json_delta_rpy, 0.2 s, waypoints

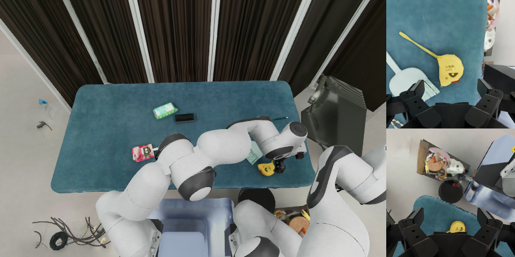R 166 -525 299, -1 4 -100, -49 87 4, 85. L 340 -372 121, -1 -1 -100, -99 -10 1, 85. Camera -96 -9 1209, 49 3 -87, 4 -100 -1

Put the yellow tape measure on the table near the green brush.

{"right": {"position": {"x": -0.1, "y": -0.1, "z": 0.1}}, "left": {"position": {"x": -1.2, "y": 2.3, "z": 2.9}, "rotation": {"roll": 0.1, "pitch": 0.0, "yaw": 0.0}}}
